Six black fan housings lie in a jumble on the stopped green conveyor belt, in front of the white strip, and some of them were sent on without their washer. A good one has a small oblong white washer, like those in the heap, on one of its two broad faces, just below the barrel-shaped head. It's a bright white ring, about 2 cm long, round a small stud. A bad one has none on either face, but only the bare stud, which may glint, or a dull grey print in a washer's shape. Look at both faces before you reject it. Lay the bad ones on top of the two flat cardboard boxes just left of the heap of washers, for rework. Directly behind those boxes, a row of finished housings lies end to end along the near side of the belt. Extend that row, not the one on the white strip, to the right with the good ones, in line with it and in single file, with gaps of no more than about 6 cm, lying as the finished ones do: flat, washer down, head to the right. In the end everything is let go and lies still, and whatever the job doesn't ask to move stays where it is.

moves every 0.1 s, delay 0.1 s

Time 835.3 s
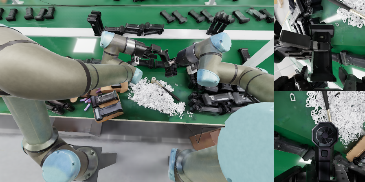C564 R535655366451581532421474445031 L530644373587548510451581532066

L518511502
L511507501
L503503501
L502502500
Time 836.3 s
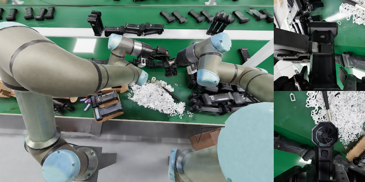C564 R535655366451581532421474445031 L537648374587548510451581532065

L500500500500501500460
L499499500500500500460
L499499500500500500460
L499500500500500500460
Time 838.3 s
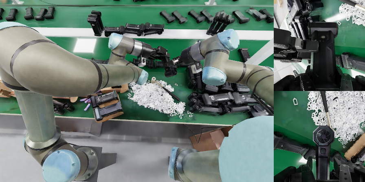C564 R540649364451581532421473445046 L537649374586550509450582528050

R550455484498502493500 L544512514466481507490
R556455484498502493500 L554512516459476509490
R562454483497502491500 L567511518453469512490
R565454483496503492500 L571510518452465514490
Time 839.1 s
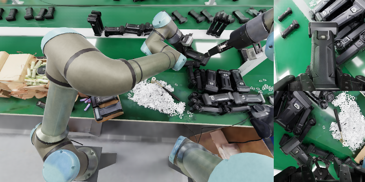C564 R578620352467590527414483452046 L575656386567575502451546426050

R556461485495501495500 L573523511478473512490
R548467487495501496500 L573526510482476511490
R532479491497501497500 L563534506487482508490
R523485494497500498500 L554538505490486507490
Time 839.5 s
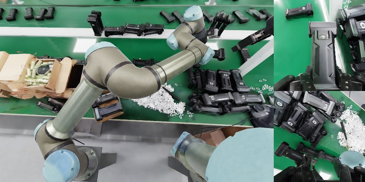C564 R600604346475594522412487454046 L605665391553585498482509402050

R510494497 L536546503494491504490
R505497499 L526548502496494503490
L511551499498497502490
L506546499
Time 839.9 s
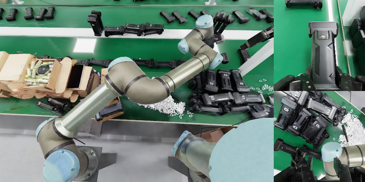C564 R604601345476595520412487454046 L617681393548588497493501400050

L501538498
L501530498
L501517498
L501511498
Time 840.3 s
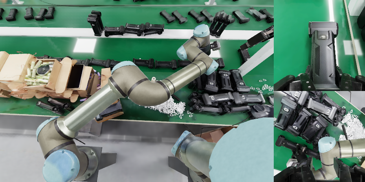C564 R604602345476595520412487454046 L618692393548588497494501400050

L501504499
L501503499
hold
hold
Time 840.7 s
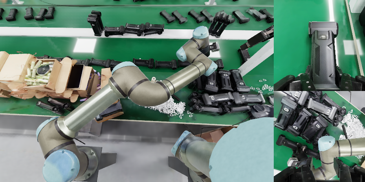C564 R604602345476595520412487454046 L618695393548588497494501400050

hold
L501500499500500500514
L500499499500500500510
L499497500500500500510
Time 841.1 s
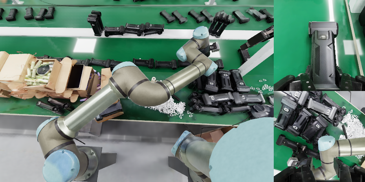C564 R604602345476595520412487454046 L618695392548588497494500400052

L497494500500500500506
L494481501
L490472501
L487456502
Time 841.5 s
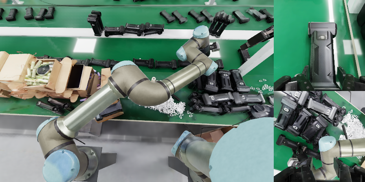C564 R604602345476595520412487454046 L617692392547588497493500400060

L485447502
L487445502
L489450502
L493464501
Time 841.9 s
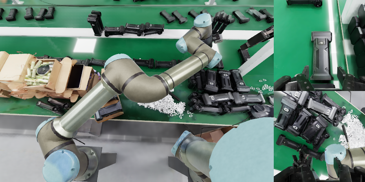C564 R604602345476595520412487454046 L612675392547588497493500400060

L496472501
L498486501
L499492501
L499496501
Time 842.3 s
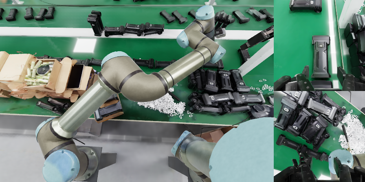C564 R604602345476595520412487454046 L611668392547588497493500400060

L499497501
L499497501
L499497501
hold
hold
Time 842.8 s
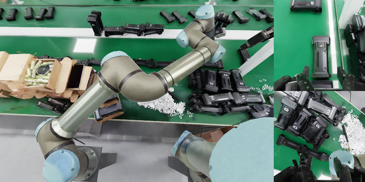C564 R604602345476595520412487454046 L611667393548588497494500400060

hold
hold
hold
hold
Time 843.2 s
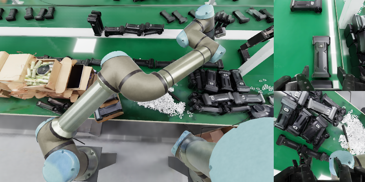C564 R604602345476595520412487454046 L611667393548588497494500400060

hold
hold
hold
hold
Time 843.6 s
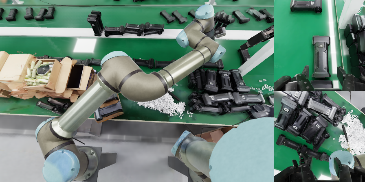C564 R604602345476595520412487454046 L611667393548588497494500400060

hold
hold
hold
hold
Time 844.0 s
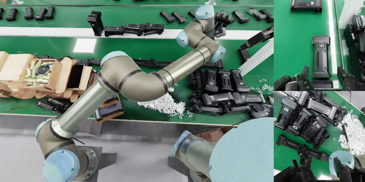C564 R604602345476595520412487454046 L611667393548588497494500400060

done
